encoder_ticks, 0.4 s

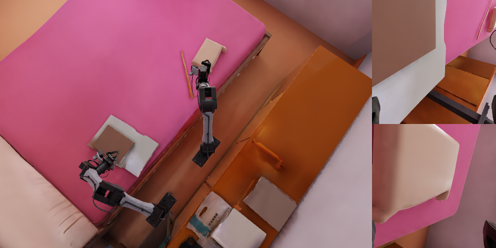R joints -49 147 86 29 14 -82, 370 -720 314, 35 -78 -52, 22 -47 85, 98. L joints 9 149 111 -67 52 14, 444 162 342, -4 -81 -59, 5 -59 81, 98. Camera 56 -87 1728, 12 -15 -98, -79 -62 0
1490,3720,3022,2377,2207,1117,98,2148,3745,3308,1289,2645,2213,98

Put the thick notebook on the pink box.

1490,3720,3022,2377,2207,1117,98,1897,3527,3172,1312,2504,2054,98
